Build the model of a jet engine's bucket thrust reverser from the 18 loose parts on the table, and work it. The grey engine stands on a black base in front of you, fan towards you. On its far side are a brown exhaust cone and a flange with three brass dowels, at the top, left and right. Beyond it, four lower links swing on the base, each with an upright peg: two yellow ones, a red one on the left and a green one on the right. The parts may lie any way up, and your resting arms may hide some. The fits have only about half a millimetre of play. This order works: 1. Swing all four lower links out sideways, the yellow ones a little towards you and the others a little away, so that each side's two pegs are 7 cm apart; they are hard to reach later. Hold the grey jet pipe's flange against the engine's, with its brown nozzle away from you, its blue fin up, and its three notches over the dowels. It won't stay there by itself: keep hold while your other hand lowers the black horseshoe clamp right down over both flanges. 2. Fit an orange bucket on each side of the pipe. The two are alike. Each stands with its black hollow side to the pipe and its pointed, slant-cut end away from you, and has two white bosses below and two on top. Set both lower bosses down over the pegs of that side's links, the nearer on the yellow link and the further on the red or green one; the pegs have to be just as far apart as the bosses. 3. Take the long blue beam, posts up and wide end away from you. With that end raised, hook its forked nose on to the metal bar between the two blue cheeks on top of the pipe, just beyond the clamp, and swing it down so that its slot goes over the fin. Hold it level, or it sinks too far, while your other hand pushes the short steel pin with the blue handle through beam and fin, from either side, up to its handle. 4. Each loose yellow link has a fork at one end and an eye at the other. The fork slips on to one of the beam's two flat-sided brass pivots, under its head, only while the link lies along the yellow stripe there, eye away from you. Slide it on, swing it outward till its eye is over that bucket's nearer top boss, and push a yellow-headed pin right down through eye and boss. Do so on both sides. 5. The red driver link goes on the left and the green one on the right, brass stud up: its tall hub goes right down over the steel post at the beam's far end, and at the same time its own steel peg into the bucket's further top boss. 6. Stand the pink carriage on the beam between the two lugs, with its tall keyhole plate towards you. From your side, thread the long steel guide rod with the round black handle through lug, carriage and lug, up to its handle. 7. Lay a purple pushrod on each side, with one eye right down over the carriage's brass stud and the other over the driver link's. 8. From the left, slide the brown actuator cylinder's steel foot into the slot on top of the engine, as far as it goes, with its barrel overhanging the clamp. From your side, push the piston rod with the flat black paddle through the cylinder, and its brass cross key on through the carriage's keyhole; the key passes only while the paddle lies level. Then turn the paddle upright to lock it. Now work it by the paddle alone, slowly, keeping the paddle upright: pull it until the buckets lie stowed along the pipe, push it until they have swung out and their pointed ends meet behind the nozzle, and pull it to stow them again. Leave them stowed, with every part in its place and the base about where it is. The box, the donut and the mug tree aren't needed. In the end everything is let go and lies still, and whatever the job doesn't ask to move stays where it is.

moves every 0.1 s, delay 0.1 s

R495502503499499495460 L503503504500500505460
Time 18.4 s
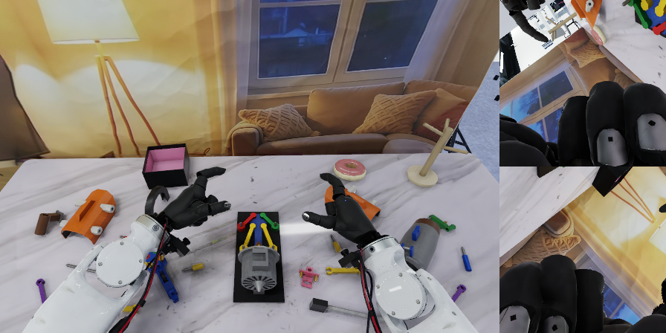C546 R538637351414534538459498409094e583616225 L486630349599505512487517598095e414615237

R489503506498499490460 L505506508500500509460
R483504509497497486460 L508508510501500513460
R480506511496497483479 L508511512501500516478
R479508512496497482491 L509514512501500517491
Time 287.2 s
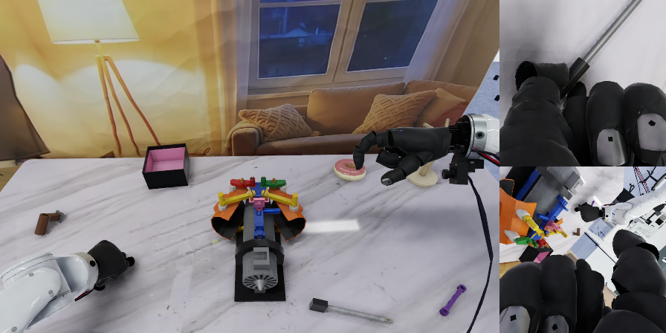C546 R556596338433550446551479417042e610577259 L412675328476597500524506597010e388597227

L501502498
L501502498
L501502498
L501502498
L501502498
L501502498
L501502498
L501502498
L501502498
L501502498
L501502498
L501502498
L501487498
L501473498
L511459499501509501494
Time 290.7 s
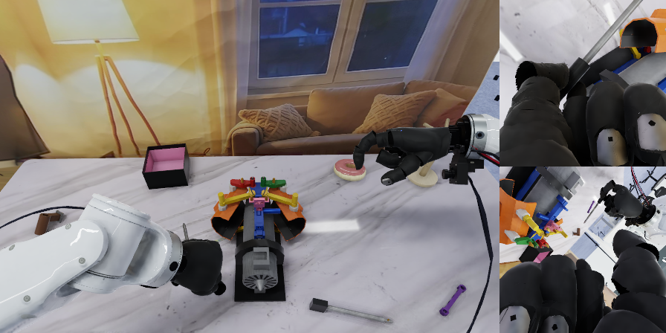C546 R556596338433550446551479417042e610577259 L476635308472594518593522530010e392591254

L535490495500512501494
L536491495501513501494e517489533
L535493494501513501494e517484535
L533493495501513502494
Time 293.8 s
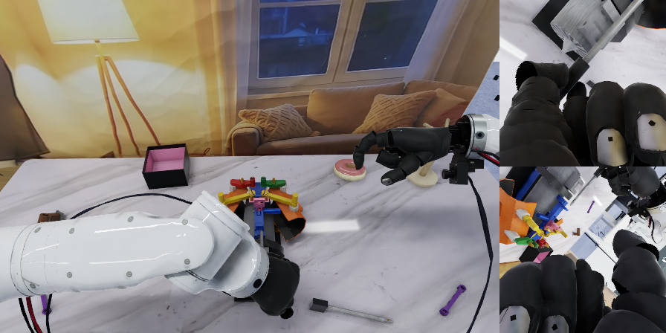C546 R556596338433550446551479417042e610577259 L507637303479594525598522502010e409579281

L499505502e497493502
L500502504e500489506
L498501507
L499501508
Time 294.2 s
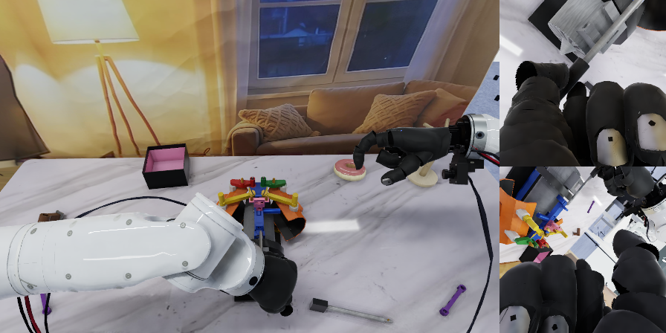C546 R556596338433550446551479417042e610577259 L506638304480595524598520503010e407578281

L499501507
L500500506
L501500503e501492504
Le501492504
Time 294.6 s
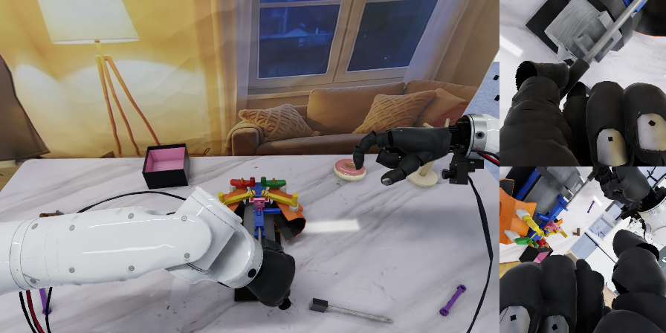C546 R556596338433550446551479417042e610577259 L506638307479595524598521503010e408577281

hold
hold
hold
hold
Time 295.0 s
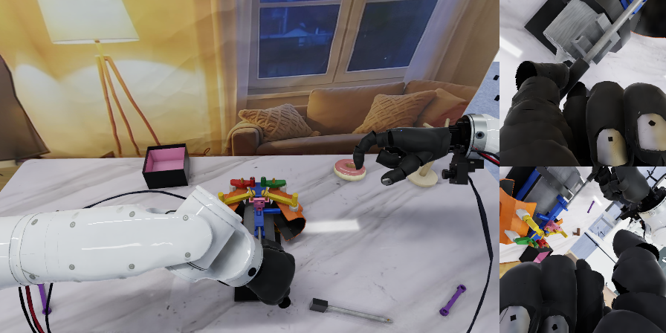C546 R556596338433550446551479417042e610577259 L506638307479595524598521503010e408575282

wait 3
L501500500499499500494
hold
L500499505
L500499509
L500499513
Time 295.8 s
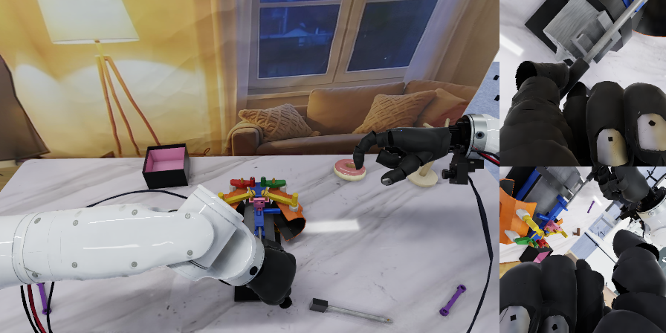C546 R556596338433550446551479417042e610577259 L506639308479595523598521503010e408575283

L500499514e502489506
L500499514e502487506
L499499514
L499500513
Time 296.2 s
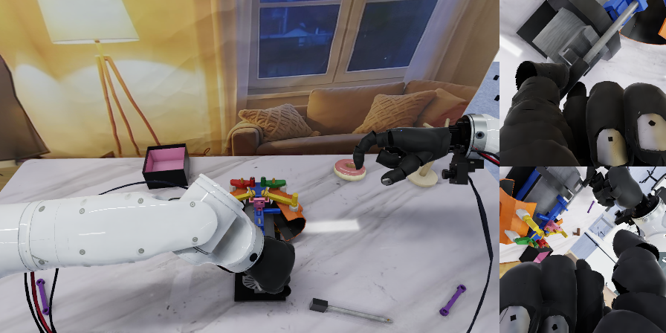C546 R556596338433550446551479417042e610577259 L506638313479595523598521503010e409572284

L499500513
L500500508
L500499508e502490504
L500499508e502488505
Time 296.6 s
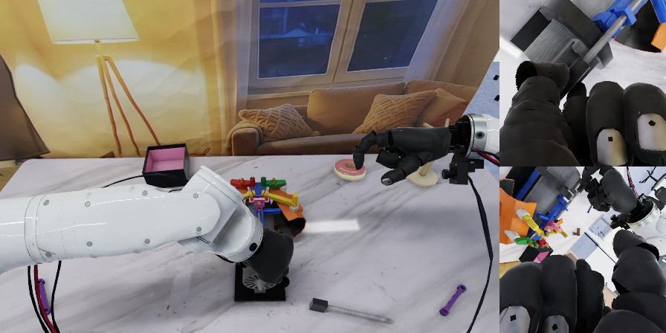C546 R556596338433550446551479417042e610577259 L506639316479595523598521503010e410571285

L499499509
L499500506
L500500506
L500500507
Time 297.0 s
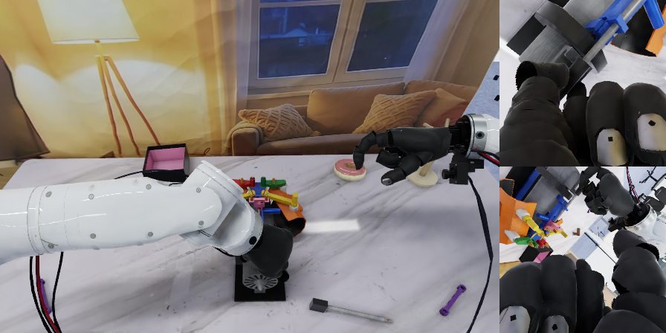C546 R556596338433550446551479417042e610577259 L506639319479595523598521503010e411568287

L500499507e502491504
L499499504e501491503
L499499502
hold
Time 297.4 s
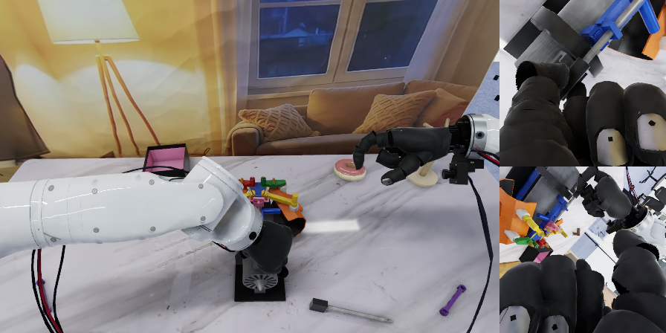C546 R556596338433550446551479417042e610577259 L506639321479595523598521503010e412566288

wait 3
L500500501498501500494
L500500504
L500500507
L500500508e504491504
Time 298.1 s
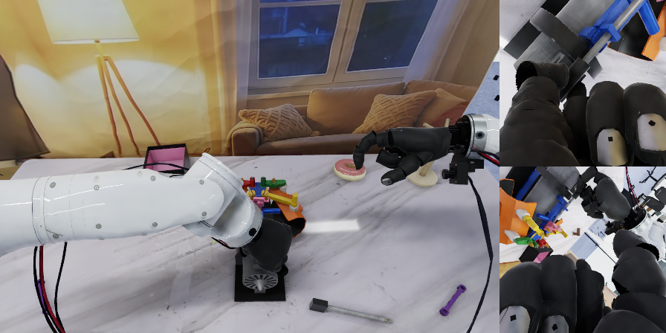C546 R556596338433550446551479417042e610577259 L506638322479595522598521502010e412565288

L500500509e504489504
L499500506
L500500505
L500501506
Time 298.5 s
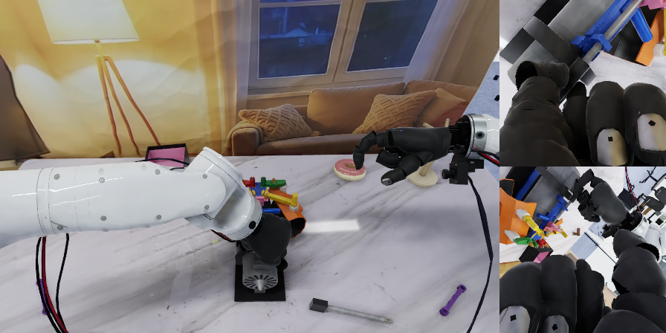C546 R556596338433550446551479417042e610577259 L506638325479595522598521502010e414563289

L500501506
L500500506e503491503
L500500506e504490504
L499500504
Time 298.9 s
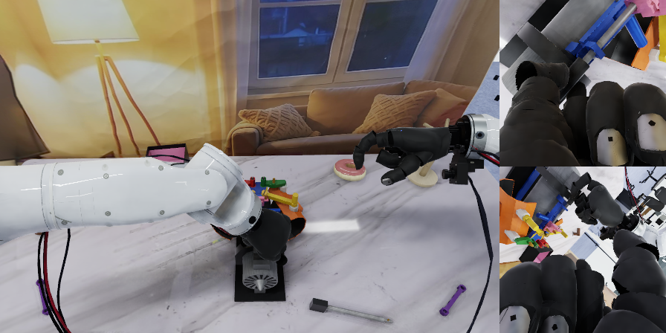C546 R556596338433550446551479417042e610577259 L506638328479595522598521502010e415562290

hold
hold
hold
hold
hold
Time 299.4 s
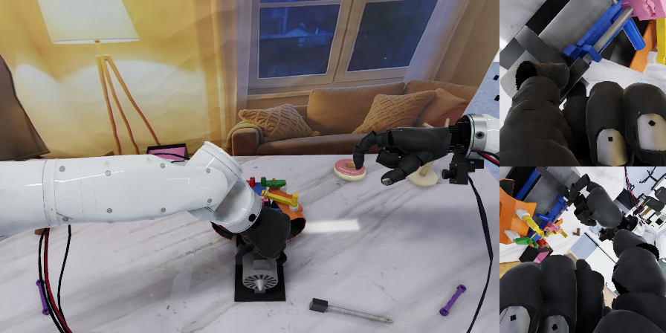C546 R556596338433550446551479417042e610577259 L506638328479595522598521502010e415561290

hold
R493501501496502497526 L500500500
R486502503493503495526
R479502504490504493512 L501500502
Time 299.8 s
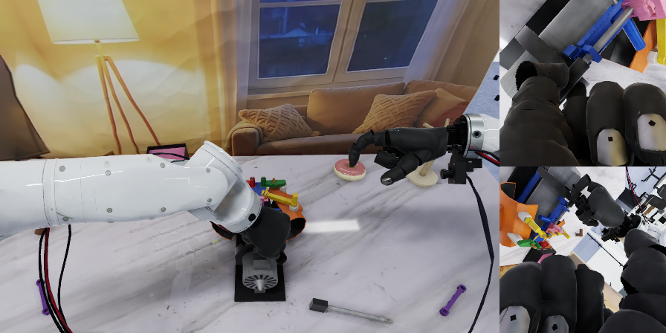C546 R554596339433550445548473417066e610577259 L506638328479595522598521502010e415560290

R475503505488505491500 L501500504
R471503504488505490500 L500500505
R470504505488505490500 L500500505e503492503
R471505505487505490500 L500500503e503490503
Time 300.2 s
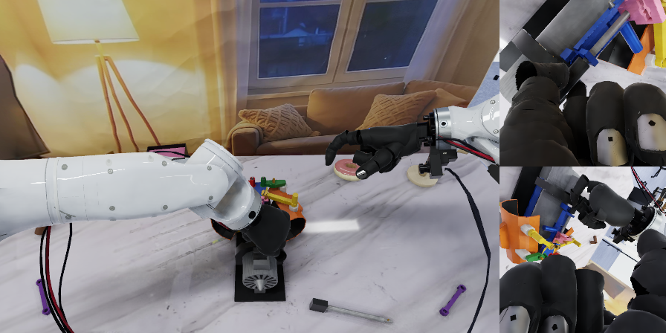C546 R545598341434549442537454419068e608576262 L506639329479595521598521502010e416560291

R471505506487505490500
R471506506487505490500
R471506505487505490500
R472507505487506490500
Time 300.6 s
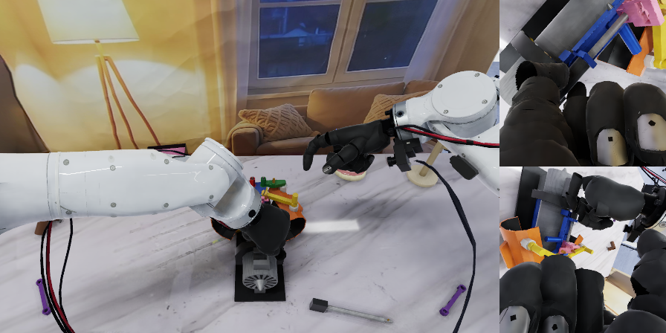C546 R533602344436546438519432429068e602574270 L506639330479595522598521502010e417558291

R473508505487506490500
R473510505487505490500
R474510506486505490500 Le502493501
R474511506486506490500 Le502492502
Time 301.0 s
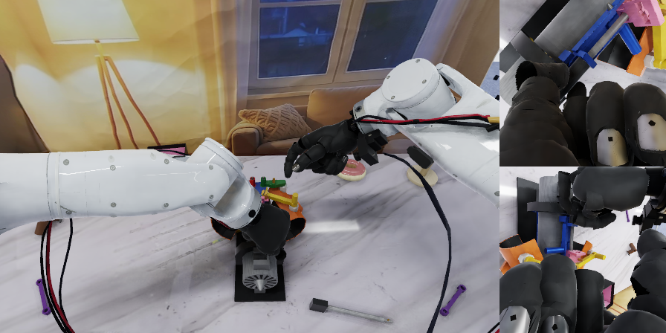C546 R523606346437542435503417444068e594572279 L506639330479596521598521502010e417558291

R475511507487506490500
R476513506487506490500
R478513506488506491500
R485509504492504494500
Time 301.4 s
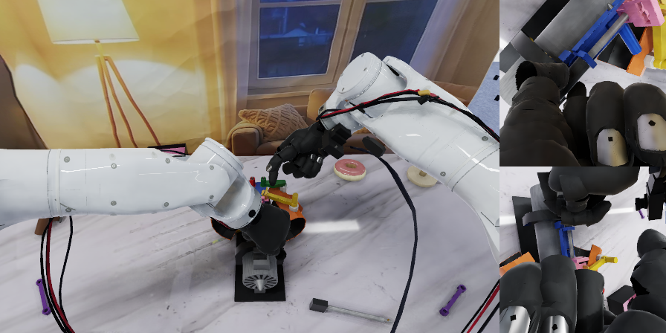C546 R513612349436538433486409461068e583570286 L506639330479595521598521502010e417556292

R490508503494502495500
R491509503494502495500
R490508502495502496500
R492506502496502497500
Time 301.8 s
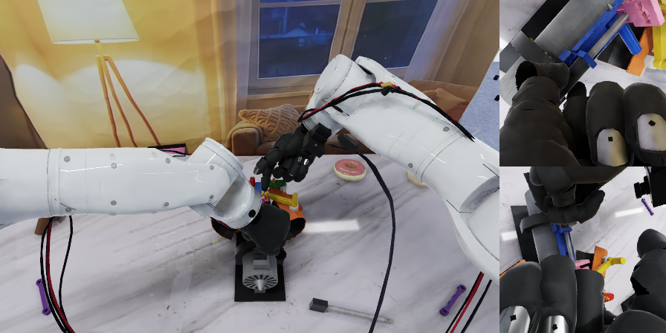C546 R509615349436537432480407469068e575568290 L506639330479595521598521502010e417556292

R496504501497502498500
R496505501
R496505501 Le502494501
R495507501 Le502494501
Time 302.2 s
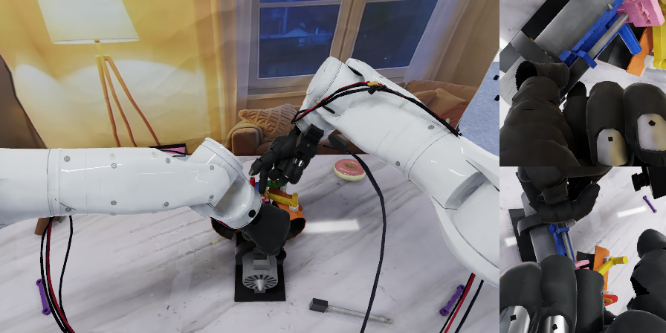C546 R508616350436536433478407472068e572568291 L506639330479595521598521502010e417556292

R496508501e497497502
R497506500e499496501
R501503501
hold
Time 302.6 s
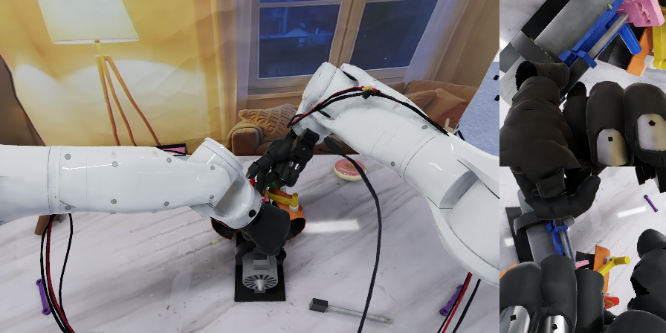C546 R507619350436536432477407472068e571567292 L506639330479595521598521502010e418555292

hold
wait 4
R500502499
R500505499
R500509497
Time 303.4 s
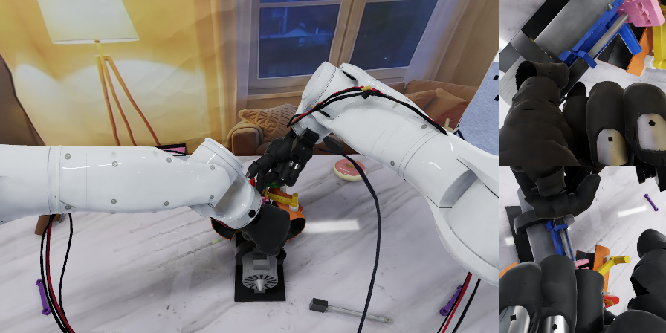C546 R506619350436536433477407471068e571567292 L506639330479595521598521502010e418555292

R500511496499499501500
R500507493
R500503492
R500501491
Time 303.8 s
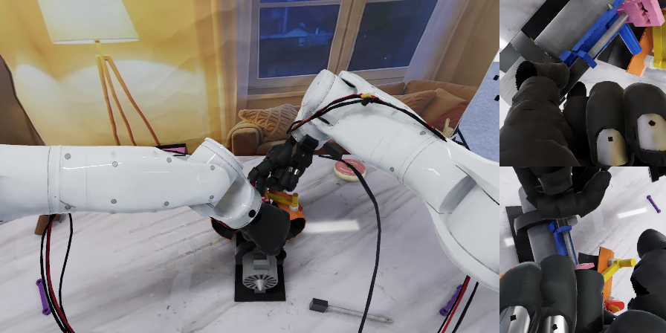C546 R506622348436536432478407472068e572569291 L506639330479595521598521502010e418555292

R500501491
R501501491
R501501491
R500501494
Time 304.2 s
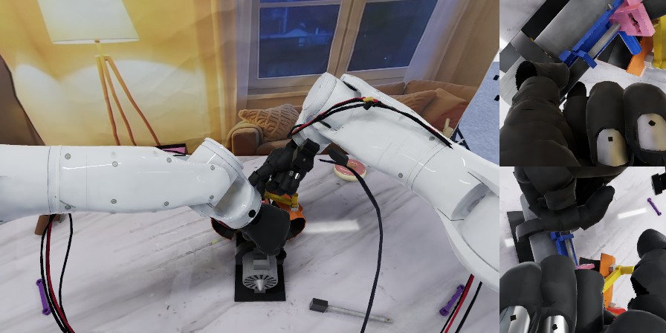C546 R507622345436536432478407472068e575570289 L506639330479595521598521502010e418555292

R500501494
R500501493
R500501493
R500501494
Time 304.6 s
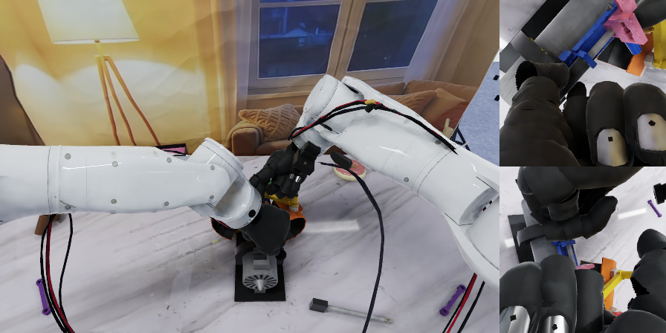C546 R506622343436536432478407472068e577571289 L506639330479595521598521502010e418554292

R500501496
R500501498
hold
hold
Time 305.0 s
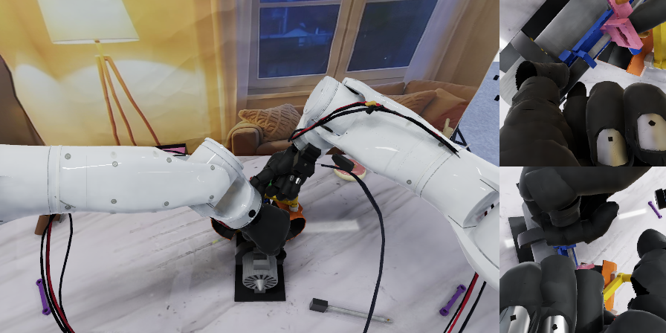C546 R506622343436536432478407471068e578571288 L506639330479595521598521502010e418554292

R500501497
R500501496
R500501497 L500500500500499500523
L500500500500499500523
L500500500499500500516
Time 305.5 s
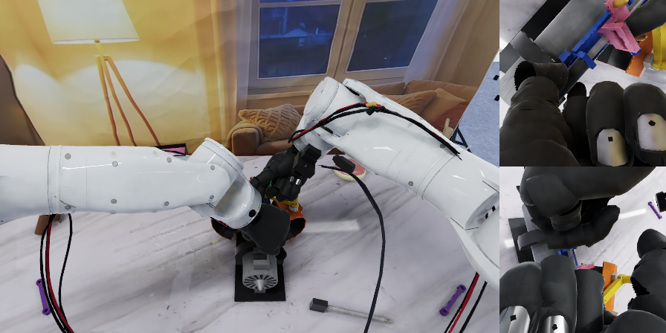C546 R506622342436536432478407472068e579571288 L506638330479595522598521503025e418554292

hold
hold
hold
hold
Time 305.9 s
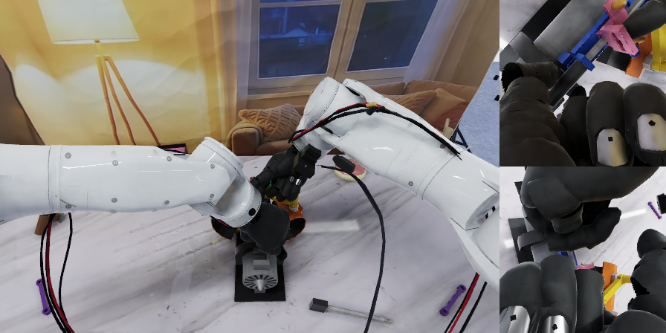C546 R506622342436535432478407472068e579571288 L506638330479595521598521503027e418554292

R500498502 L500499500
R500496504
R500488507 L500497504
R500481509 L500496506
R501478509502501501500 L500492504
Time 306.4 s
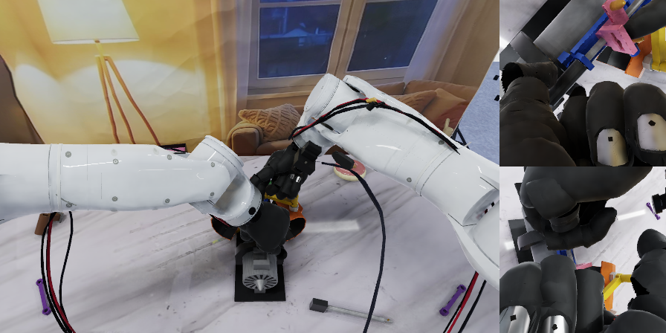C546 R506618344436535431479406473068e579570288 L506638331479596521598521502027e418554292

R503479509503502502500 L501488500500499499500
R508477507506506507500 L498482497501498499500
R512474506509509511500 L493478496501497499500
R517475501510510513460 L483476495500497499500
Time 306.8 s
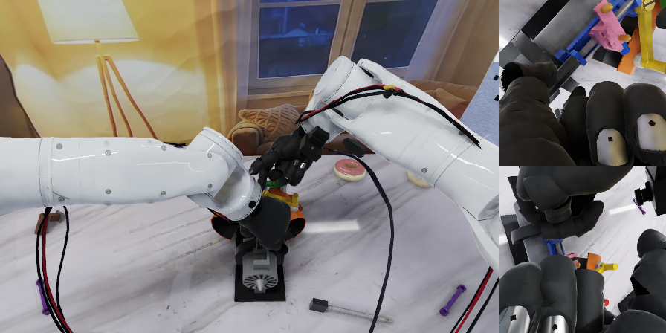C546 R508611346430534438483407468068e583569286 L506633330479596520598520504027e416552291

R517475498510510513460 L475475494500496499500
R519477496510510512484 L467480495501496500500
R520479494510510511500 L465486496501497499500
R515486495507507507500e524505476 L474493498
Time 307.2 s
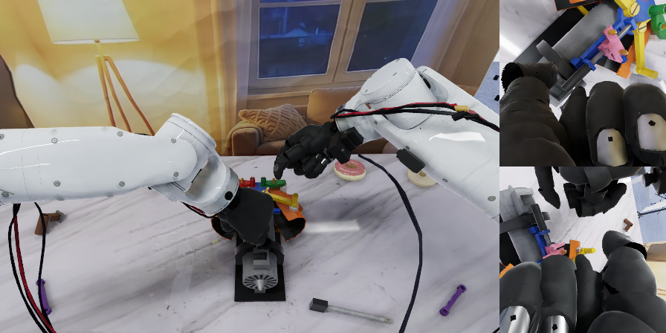C546 R516600346415528456494411455027e598576273 L494624327480596520598519509027e405547285

R519487492507507507500e526503471 L473496498
R526485489510510509500 L468497496500498500500
R520491491507507506500 L475498498
R520495487506505504500 L484499498
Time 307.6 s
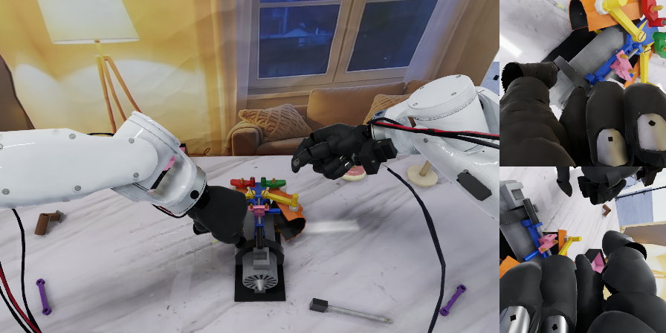C546 R524596342408523468498415447027e609578260 L484622326480596519598518512027e396546280

R525491485508507505500 L485500499e491494492
R529493485508508505500 L483501500e491493491
R528498482507505502500 L489500500
R530502480507504500500 L496500500
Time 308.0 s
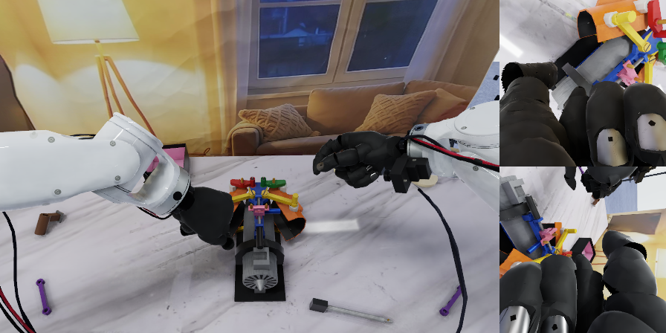C546 R534592336404519478499421438027e617575245 L479622326480596519598518511027e394545277

R532502480508504500500
R520503486505502499500
R520508486504500496500
R524507483506499495500
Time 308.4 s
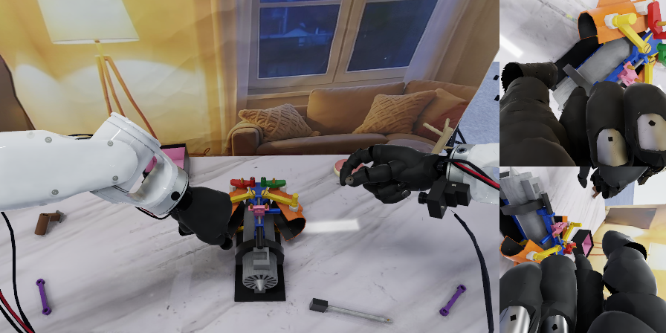C546 R543593330404521482496428431027e623562233 L479622326480596519598519511027e393544277

R532510481506500493500 Le501493500
R520508487503500495500 Le502492501
R519512486503498493500
R523512483506495492500
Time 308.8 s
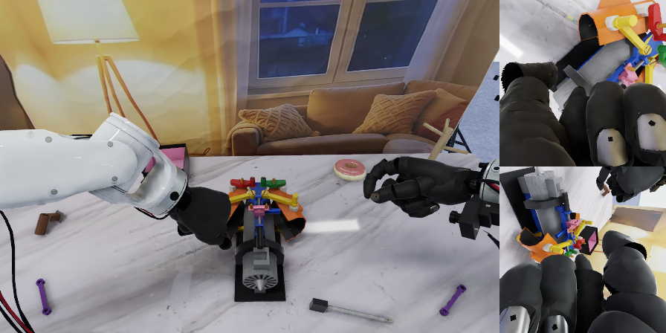C546 R552595324406529483492433426027e625547227 L479622326479596519598519512027e393543277

R528514483505496490500
R528517484505495489500
R528518484506493487500
R521513489504496491500
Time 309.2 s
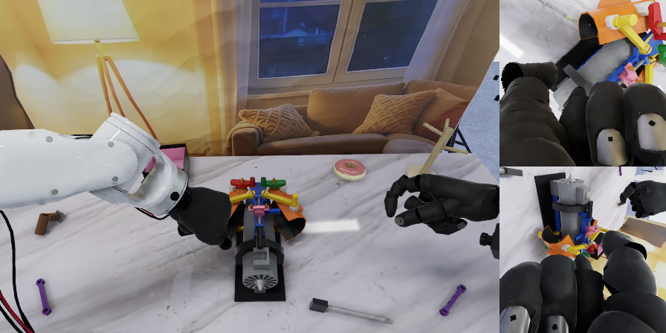C546 R562601317413544479490441420027e623535224 L479622326479596519598519511027e394543277

R521513490505495490500
R525517488507492487500 Le502493501
R518511493504496491500 Le502493501
R518513493504496491500
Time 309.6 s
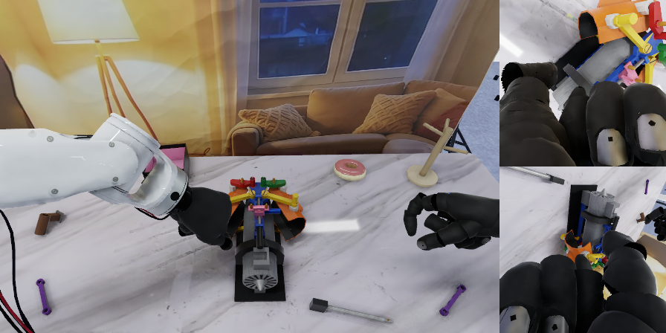C546 R570607312423559475489449415027e622530223 L479622326480596519598518512027e394542277

R522518490507492487500
R526523489507492486500
R526523490507492486500
R515514494503496492500
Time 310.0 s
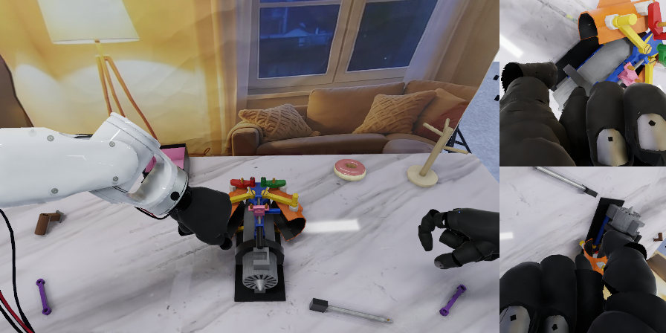C546 R579615308438574473490459409027e621528222 L479622326479596519598519511027e394541277

R515515496503496492500
R520522495506494488500
R515518495505496492500
R514519495504497492500
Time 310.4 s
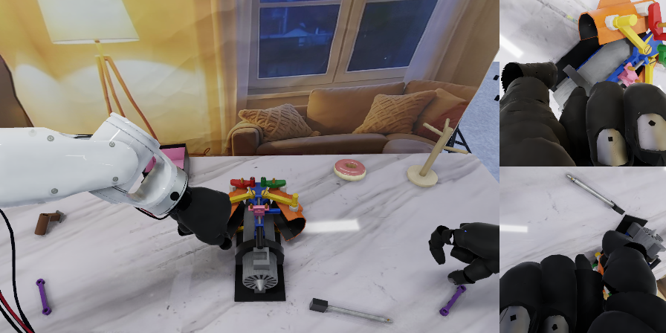C546 R586623306452584474492467406027e621528222 L479622326479596519598519512027e394541277

R519524496506495489500
R516522496505497491500
R516523497505498491500e501504505 Le502494501
R518527498506497490500 Le502494501
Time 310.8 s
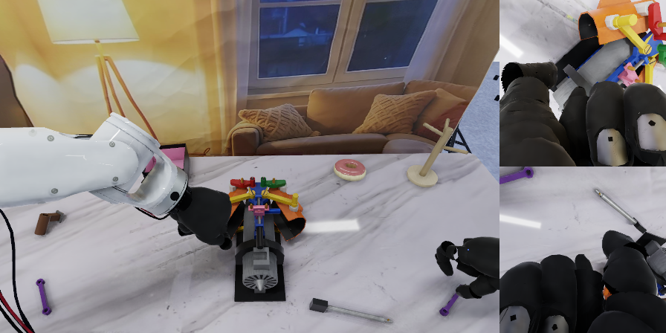C546 R594632305468593480493477403027e622530223 L479622326480596519598518512027e394540277

R517528497505498491500
R517529499506500491500
R517531501506500490500
R517533501506500490500
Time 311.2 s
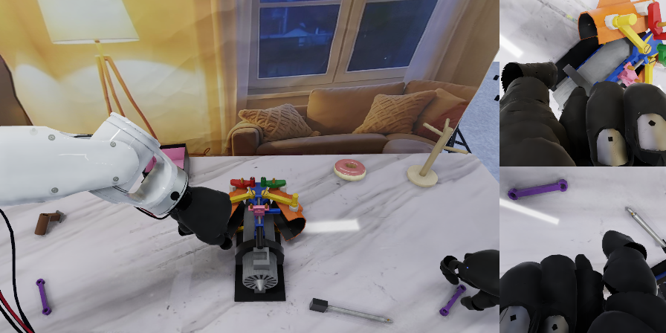C546 R600642304481597487493486401027e623534224 L479622326480596519598518511027e395540277

R510520501504500495500
R509519501503501496500
R511522504504501493500
R510524502504501494500
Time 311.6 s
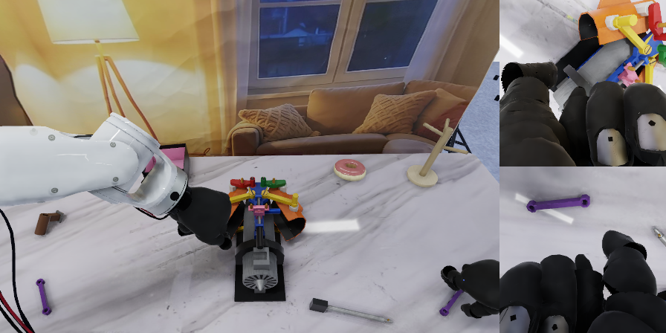C546 R606653305493600494491494401027e624541225 L479622326479596519598519512027e395539277

R508519502504501496500
R506510501502501498500
R503509501501500498500
R503509502
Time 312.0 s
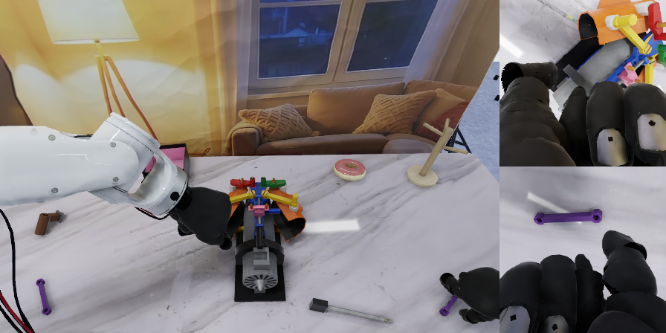C546 R608658306497600498490498401027e625547226 L479622326479596519598519512027e395539277

R502510502501501499500
R503508502
R502508501501500499500
R502508501
